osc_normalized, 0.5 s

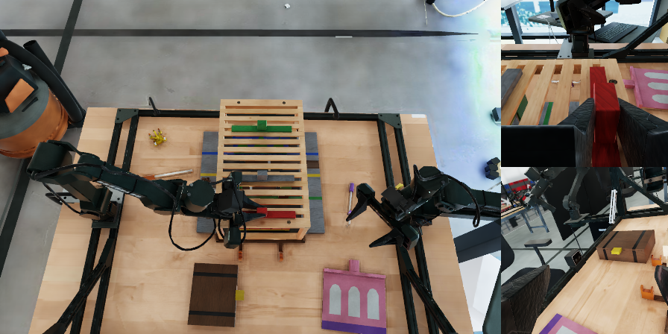R -89 -256 217, -54 84 -10, 82 49 -29, 80. L -42 -10 205, 1 -95 -31, -100 -1 0, 14. Camera -297 12 1047, 41 1 -91, 2 -100 0

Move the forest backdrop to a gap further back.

[0.000, 0.000, 0.000, 0.000, 0.000, 0.000, -1.00, 0.001, 0.005, -0.003, -0.002, 0.003, -0.003, 0.39]
